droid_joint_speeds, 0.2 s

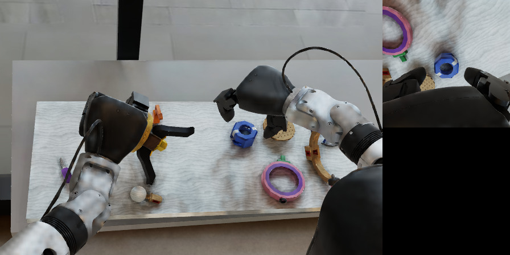R joints -67 -28 64 47 -30 -20 2, 401 -39 104, 0 -1 -100, 48 88 -1, 60, tips -24 63 126, -23 131 118, -53 60 56. L joints -29 64 -55 -8 38 31 37, 373 189 148, 76 5 -65, 55 -59 59, 23, tips 2 67 127, 2 98 131, 42 40 58. Camera -135 202 780, 61 -16 -78, -8 -99 14

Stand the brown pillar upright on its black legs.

[0.00, 0.00, 0.00, 0.00, 0.00, 0.00, 0.00, 0.31, 0.000, 0.000, 0.000, 0.000, 0.000, 0.000, 0.000, 0.000, 0.000, -0.28, -0.02, -0.41, -0.32, 0.77, 0.49, -0.69, 1.00, 0.000, 0.000, 0.000, 0.000, 0.000, 0.000, 0.000, 0.000, 0.000]
